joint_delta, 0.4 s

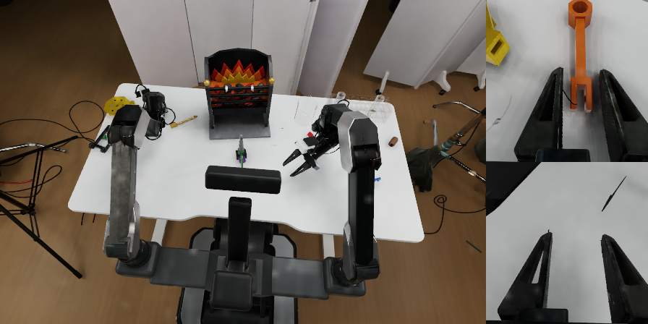R joints 12 140 -102 83 52 -126, 291 -141 99, -45 71 -55, 84 54 1, 40. L joints 2 148 -78 -39 24 -13, 588 422 15, 78 43 -46, 48 -88 0, 30. Camera -163 -15 902, 50 3 -87, 8 -100 1

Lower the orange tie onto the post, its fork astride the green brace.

R500500500500500500501 L500496501504496503470
